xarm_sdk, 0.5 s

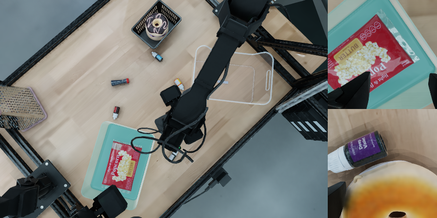R -143 -44 25, 1 -3 -100, 96 -27 2, 74. L -171 294 173, -7 -5 -100, 11 99 -6, 41. Camera -127 25 699, 6 -6 -100, -68 -73 1
right.set_servo_cartesian([-143.0, -44.2, 24.8, 178.8, 1.5, 74.5])
right.set_gripper_position(790)
left.set_servo_cartesian([-171.4, 294.2, 172.7, -176.6, -3.7, 173.4])
left.set_gripper_position(438)

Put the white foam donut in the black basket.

right.set_servo_cartesian([-142.5, -44.8, 30.4, 178.8, 1.5, 74.5])
right.set_gripper_position(347)
left.set_servo_cartesian([-171.4, 294.4, 172.5, -176.6, -3.7, 173.3])
left.set_gripper_position(444)
